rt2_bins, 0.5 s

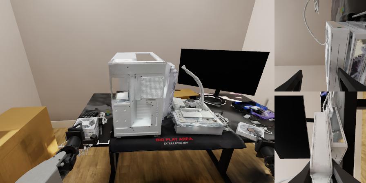R 747 -620 38, 95 -30 0, 0 0 -100, 25. L 741 358 118, 100 7 -1, 0 -1 -100, 54. Base. Camera 146 59 572, 93 0 -38, -1 -100 0

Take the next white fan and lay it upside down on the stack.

0 134 129 161 121 129 135 255 89 124 132 110 149 111 86 128 128 128
